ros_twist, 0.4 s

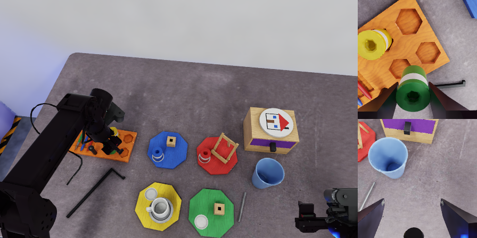R 294 -314 200, 57 8 -82, 14 -99 0, 69. L 435 272 81, 2 -2 -100, -57 -82 0, 36. Camera 152 -4 782, 51 7 -86, 12 -99 -1

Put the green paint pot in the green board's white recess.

right_twist: {linear: {x: 0.000, y: 0.000, z: 0.000}, angular: {x: 0.00, y: 0.00, z: 0.00}}
right_gripper: {position: 0.070}
left_twist: {linear: {x: -0.121, y: -0.215, z: 0.092}, angular: {x: 0.00, y: -0.02, z: -0.29}}
left_gripper: {position: 0.025}
